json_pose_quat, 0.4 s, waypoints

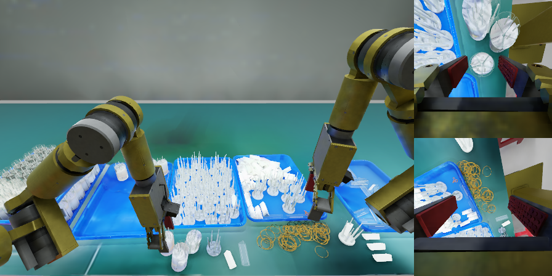R 384 -256 151, 0 0 -100, -94 33 0, 83. L 355 105 58, 0 -11 -99, -100 6 0, 54. Base. Camera 54 0 543, 85 0 -52, 0 -100 0
{"right": {"position": [0.384, -0.256, 0.151], "rotation": [0.001, 0.578, -0.816, 0.001], "gripper": 0.083}, "left": {"position": [0.355, 0.105, 0.058], "rotation": [0.038, 0.684, -0.728, 0.037], "gripper": 0.054}, "base": [0.000, 0.000, 0.000]}

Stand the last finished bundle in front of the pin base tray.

{"right": {"position": [0.384, -0.255, 0.151]}, "left": {"position": [0.354, 0.106, 0.075], "rotation": [0.038, 0.682, -0.729, 0.034], "gripper": 0.056}}
